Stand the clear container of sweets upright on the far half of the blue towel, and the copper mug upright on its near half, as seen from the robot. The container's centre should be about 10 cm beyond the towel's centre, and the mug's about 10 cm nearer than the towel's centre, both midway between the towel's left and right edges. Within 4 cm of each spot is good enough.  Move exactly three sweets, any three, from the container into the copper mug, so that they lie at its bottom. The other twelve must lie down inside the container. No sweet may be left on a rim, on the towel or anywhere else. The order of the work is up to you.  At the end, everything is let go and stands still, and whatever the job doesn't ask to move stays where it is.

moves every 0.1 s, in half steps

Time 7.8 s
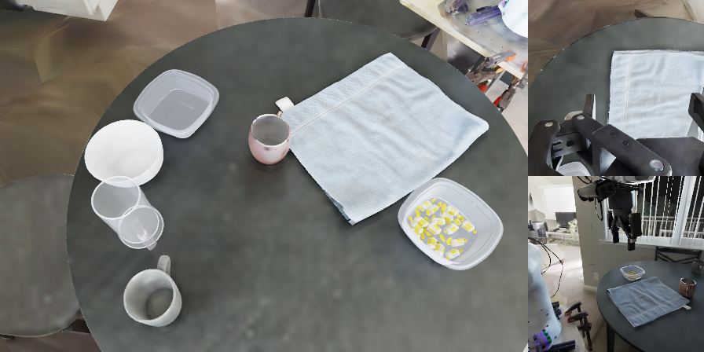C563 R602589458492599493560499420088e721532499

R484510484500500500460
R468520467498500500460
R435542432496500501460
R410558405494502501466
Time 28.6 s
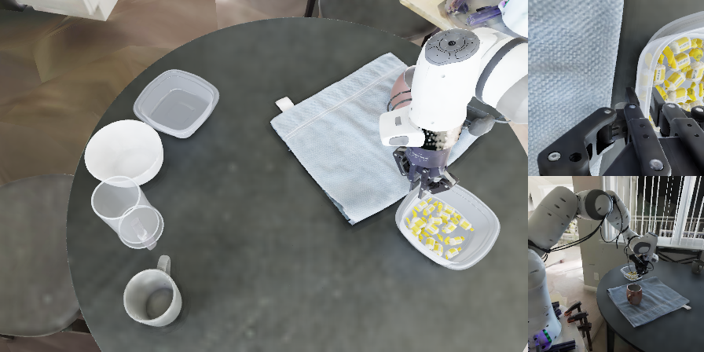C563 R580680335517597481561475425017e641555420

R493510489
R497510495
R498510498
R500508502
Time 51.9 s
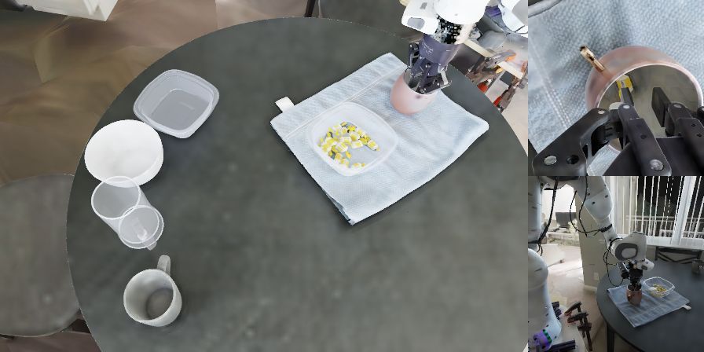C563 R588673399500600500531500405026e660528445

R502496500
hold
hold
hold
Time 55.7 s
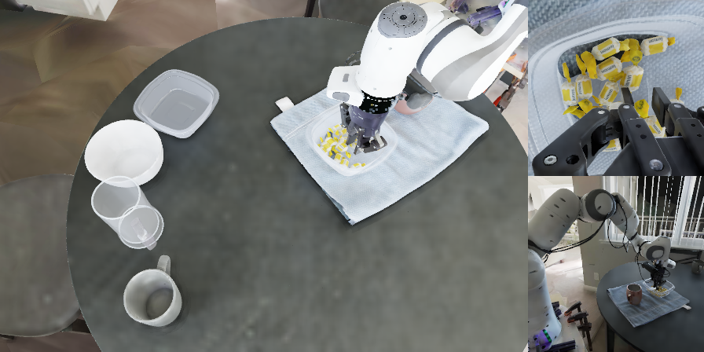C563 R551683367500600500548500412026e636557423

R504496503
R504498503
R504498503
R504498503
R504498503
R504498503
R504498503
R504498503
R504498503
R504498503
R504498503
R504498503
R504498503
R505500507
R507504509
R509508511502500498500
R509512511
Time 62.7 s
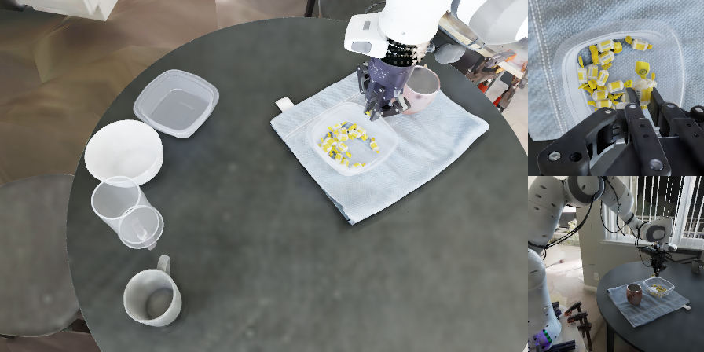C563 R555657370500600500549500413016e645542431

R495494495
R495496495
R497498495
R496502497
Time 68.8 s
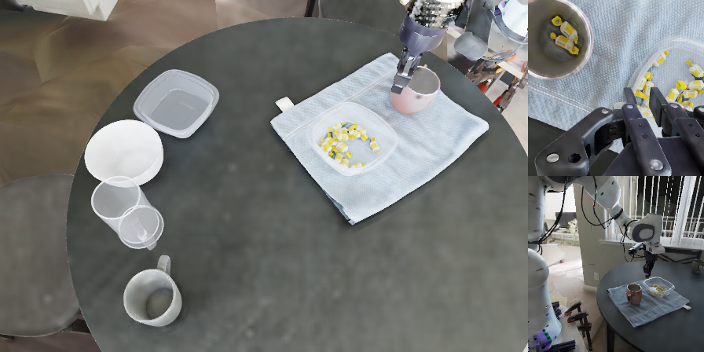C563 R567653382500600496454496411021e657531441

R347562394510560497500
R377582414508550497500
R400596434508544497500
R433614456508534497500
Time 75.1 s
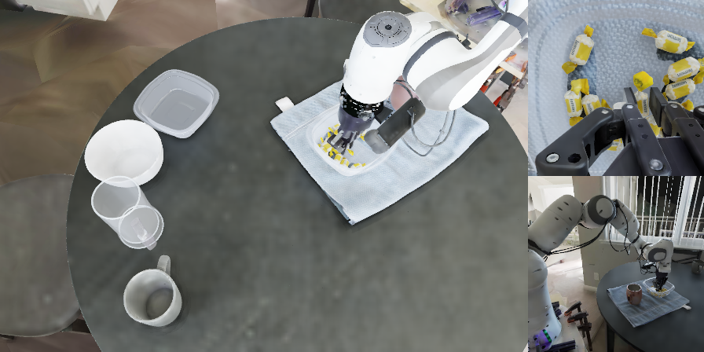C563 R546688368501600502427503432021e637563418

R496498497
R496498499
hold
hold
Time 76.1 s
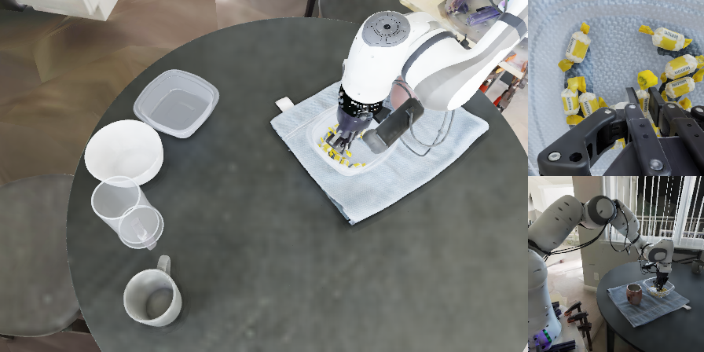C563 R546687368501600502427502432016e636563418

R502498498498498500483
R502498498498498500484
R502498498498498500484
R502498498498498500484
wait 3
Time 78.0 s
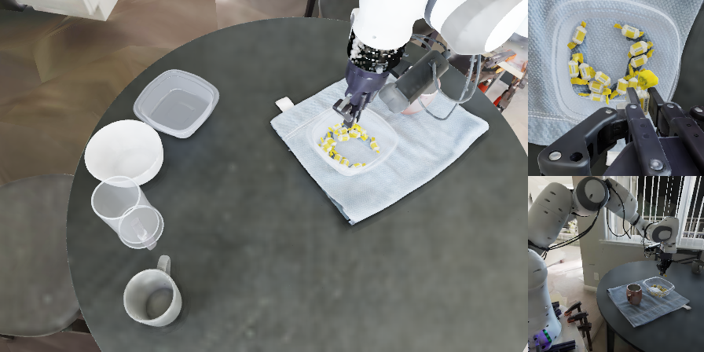C563 R544657366500600497428498430016e642550425

R516492518506504499490
R514498518508504499490
R512500516508504501490
R510498516508504501490
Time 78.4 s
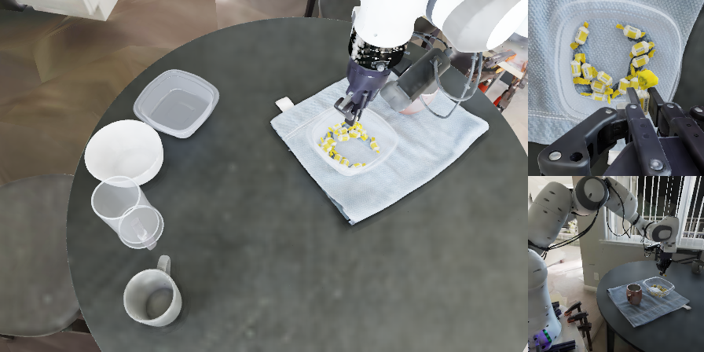C563 R544656366501600497428499430016e642549425

R510498516506504501490
R511496512506506501490
R507496509504504501490
R505496505
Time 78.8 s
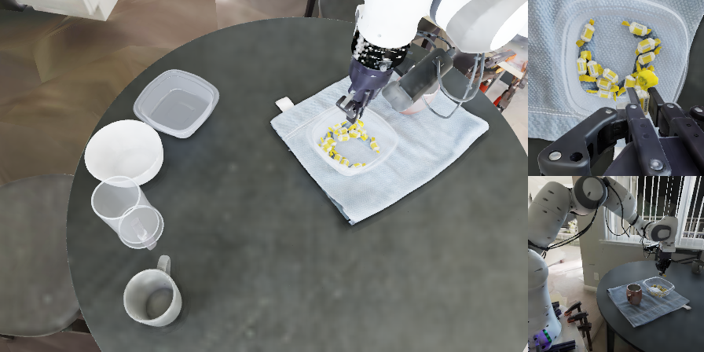C563 R546656368500600500427500431016e643549425

hold
hold
hold
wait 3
R517500510
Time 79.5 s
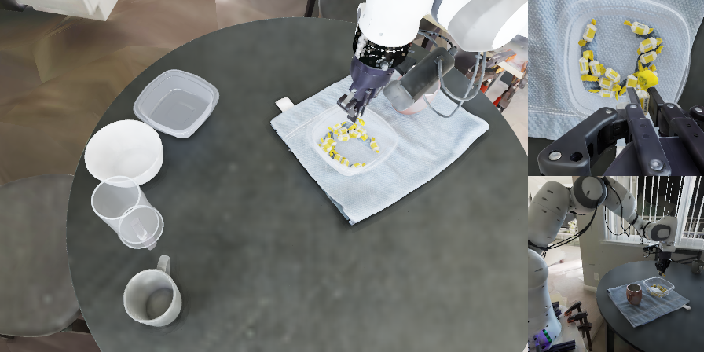C563 R546656368500600500427500432016e644547426

R535498525
R572494550
R599488570
R627484588
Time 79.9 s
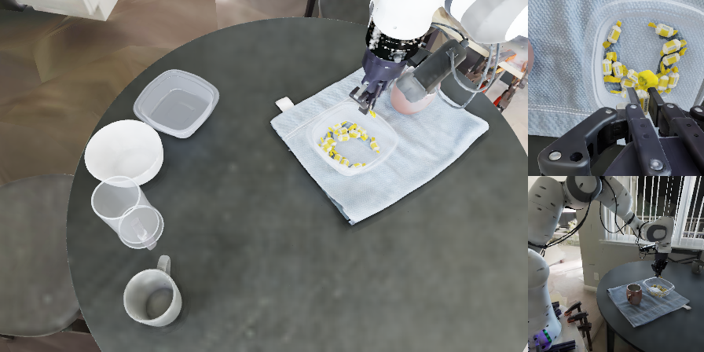C563 R555656375501600502427502432016e649541429

R644482597
R650480600
R650480600494500501490
R635488588494500503490
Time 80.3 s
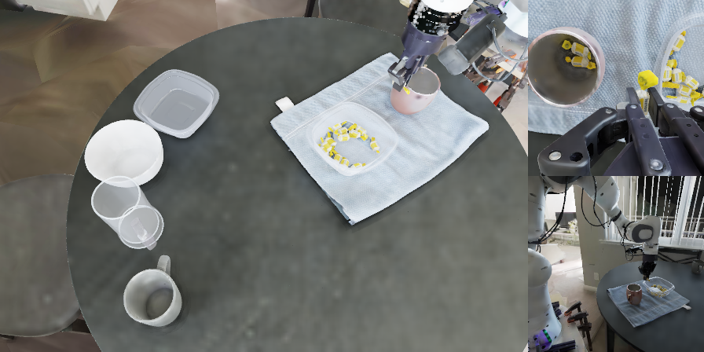C563 R575655390502600504427504431016e660529442

R618494577492500503490
R587516557491502505490
R559534539493502505490
R528550520493502505490
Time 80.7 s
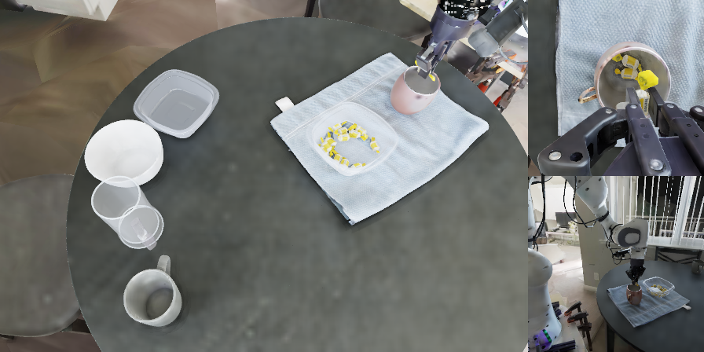C563 R590658399503600502427503432016e667523452

R505560505495500505490
R491564495495500505490
R484570488495500505490
R478562485495500503490
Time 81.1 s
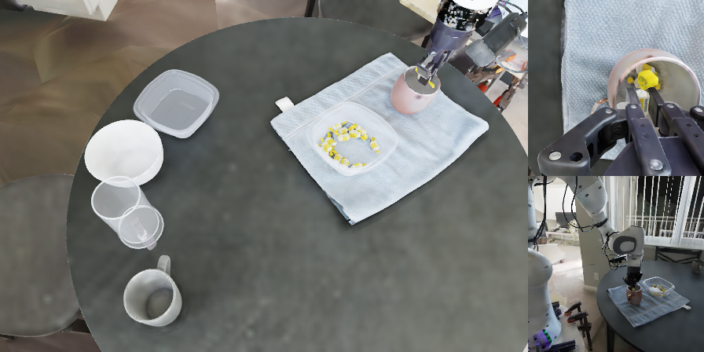C563 R593667401502600502426503432016e666524449

R476552485
R474534486497498504514
R472518486495496503510
R472506484495496505510
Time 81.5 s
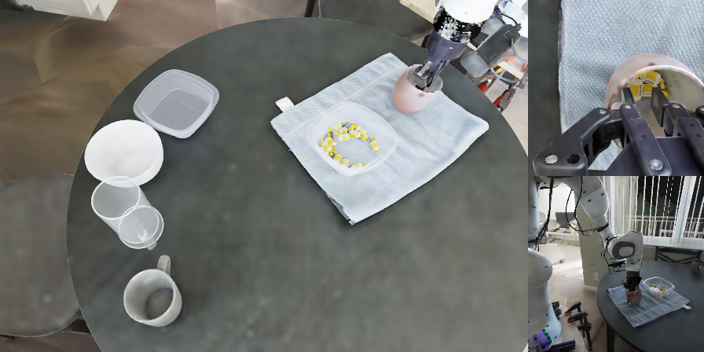C563 R593672401502600502426503433025e664526445

R472502484495498503500
R472502484495498503500
R474502484495498503500
R476502487
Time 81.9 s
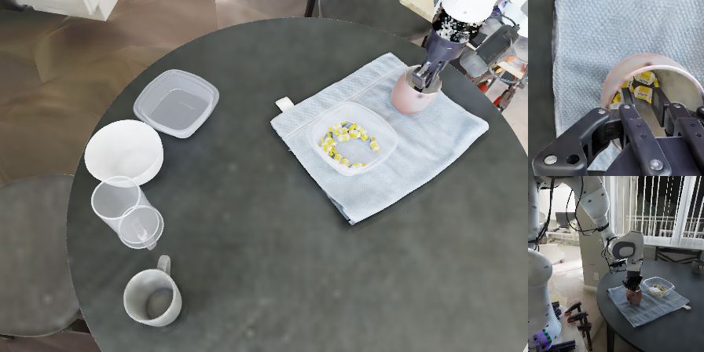C563 R592672400501600501427502432025e664526445

R481504491
R488504496
R494502499
hold
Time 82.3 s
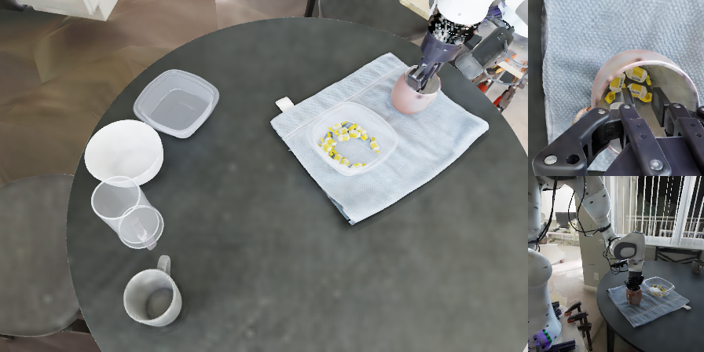C563 R589673399500600500427500432025e662527443

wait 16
R504500503
R504500503
R504500503
hold
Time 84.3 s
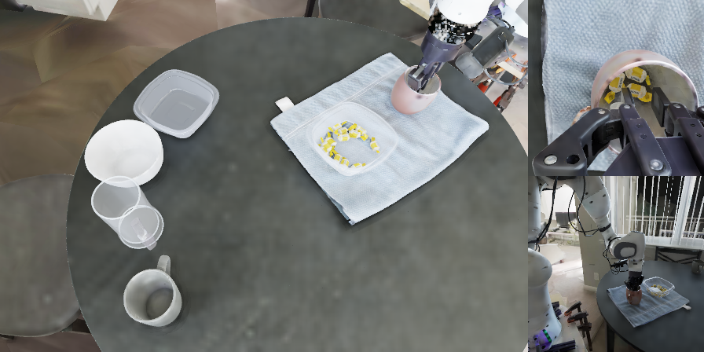C563 R589673399500600500427500432025e663527444

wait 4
R500480500
R500460500
R500418500
R502382502
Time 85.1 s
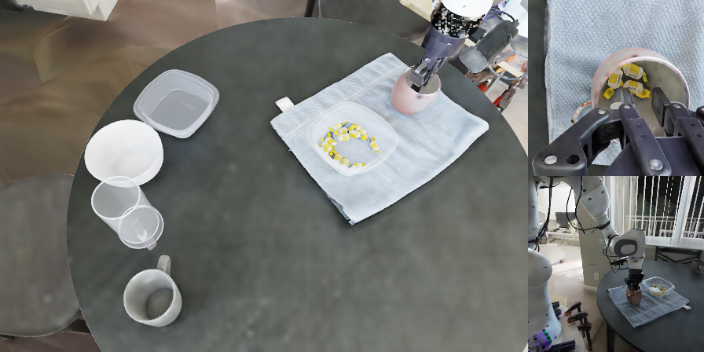C563 R589669399500600499427500431025e664526446

R502360502
R502350500
R502366502502504500540
R500388502502504500540
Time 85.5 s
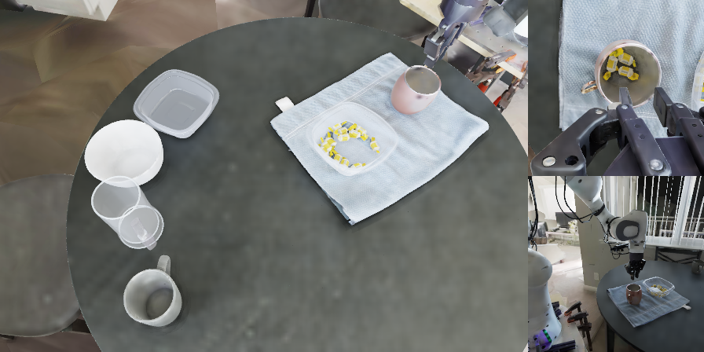C563 R590646399501600498428499431034e672521461

R497420504504504501540
R495446503506502501540
R494470503506502501540
R492486503508504501530
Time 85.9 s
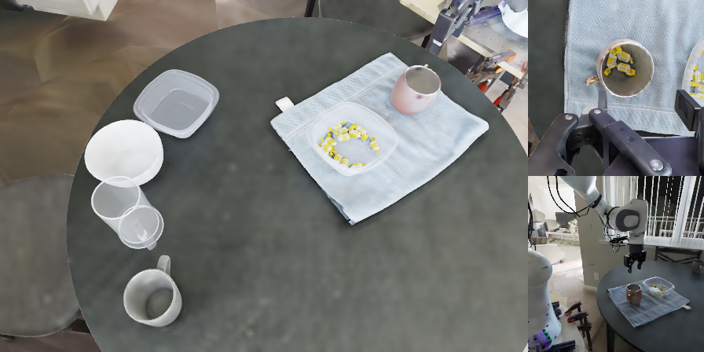C563 R591638399501600497428498431072e675519468

R490496503508504501521
R490498501508504501512
R488498500506504501500
R488498500506504501500
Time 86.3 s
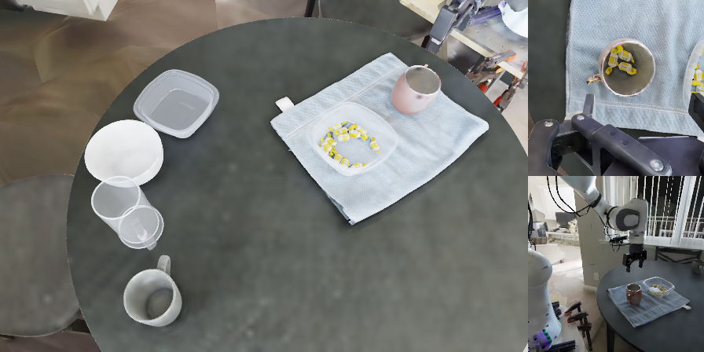C563 R591637399501600498428499431089e675519468

R488498498506502501500
R490500497
R492504497
R494506497
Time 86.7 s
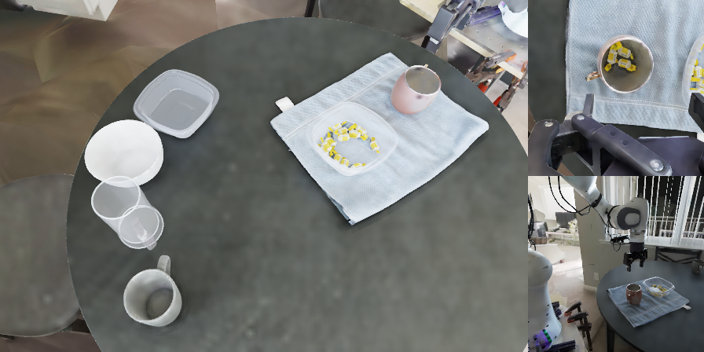C563 R590637399501600500427500432089e675520467

R496504499
hold
hold
hold
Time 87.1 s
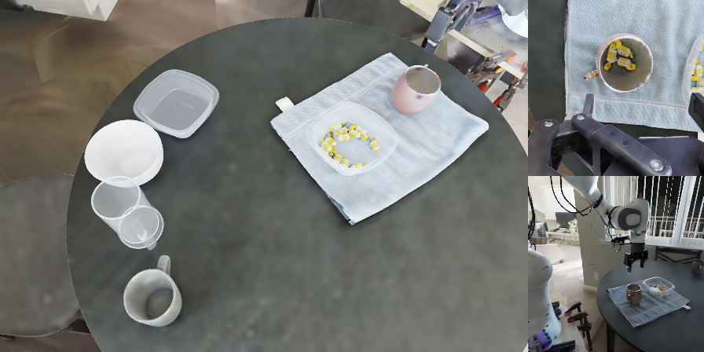C563 R589638399501600500427501432089e674520466

hold
hold
hold
hold
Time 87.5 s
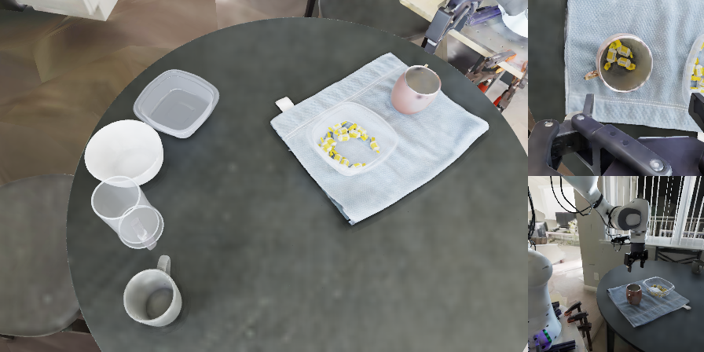C563 R589638399501600500427501432089e674520466

hold
hold
hold
hold
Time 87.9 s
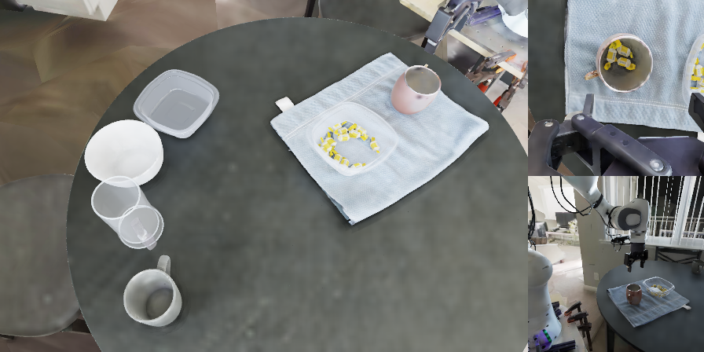C563 R589638399501600500427501432089e674520466

hold
hold
hold
hold
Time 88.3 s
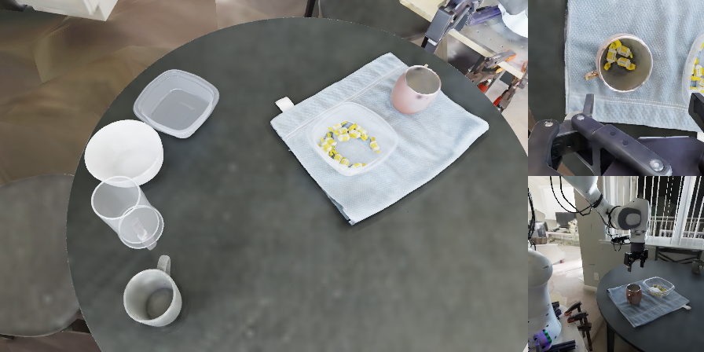C563 R589637399501600500427501432089e674520466

hold
hold
R504502501
R504502501
R502502500
done
